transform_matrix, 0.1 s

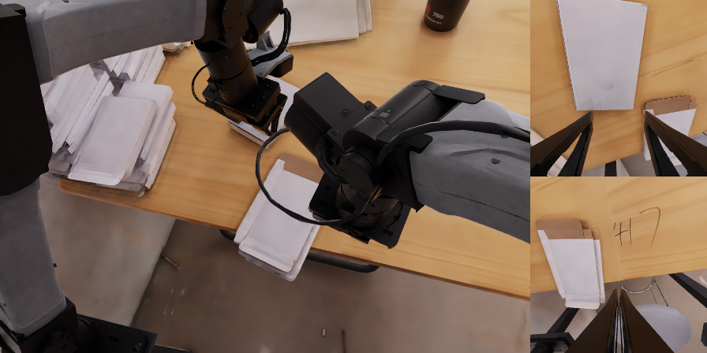R 229 -32 80, 11 6 -99, -25 -97 -9, 6. L 381 140 53, 5 -11 -99, -35 -93 9, 66. Camera 40 -10 558, 43 19 -88, 23 -97 -10
right matrix: 0.963 -0.245 0.109 0.229 -0.253 -0.965 0.064 -0.032 0.090 -0.089 -0.992 0.080; gripper: 0.006
left matrix: 0.936 -0.349 0.049 0.381 -0.341 -0.933 -0.113 0.140 0.086 0.089 -0.992 0.053; gripper: 0.066

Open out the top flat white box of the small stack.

right matrix: 0.961 -0.246 0.128 0.233 -0.256 -0.964 0.071 -0.018 0.106 -0.101 -0.989 0.074; gripper: 0.003
left matrix: 0.952 -0.303 0.046 0.351 -0.288 -0.935 -0.204 0.137 0.105 0.181 -0.978 0.072; gripper: 0.061
